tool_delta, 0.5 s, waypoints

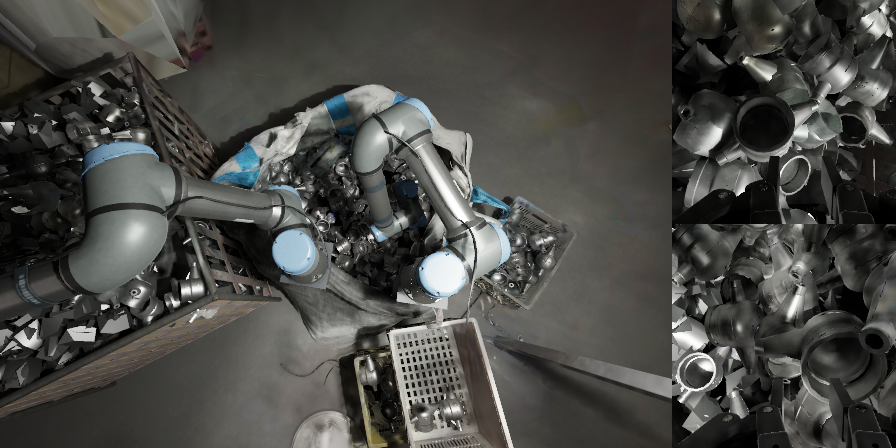R 68 1281 487, -39 89 24, 90 31 29, 33. L -891 711 148, -1 93 37, 87 -18 46, 30. Camera 1696, -8 96 27, 100 8 0

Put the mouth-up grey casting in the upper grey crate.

R499501561500500500501 L500500500500500500499
